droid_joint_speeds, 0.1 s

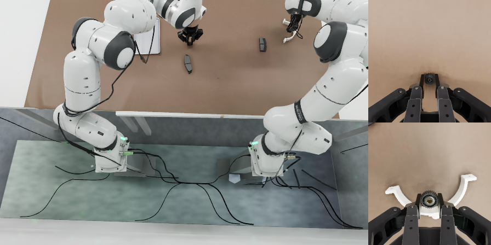R joints -29 28 19 -101 -14 129 -78, 643 -549 39, 1 -4 -100, 97 -24 2, 29. L joints -28 33 -14 -95 10 127 -53, 549 6 16, 0 0 -100, 18 -98 0, 20. Camera -230 24 1069, 29 0 -96, 3 -100 1

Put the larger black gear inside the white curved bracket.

[0.02, 0.04, -0.02, -0.02, -0.05, 0.05, 0.04, 1.00, 0.00, 0.00, 0.00, 0.01, 0.00, 0.00, 0.00, 1.00]
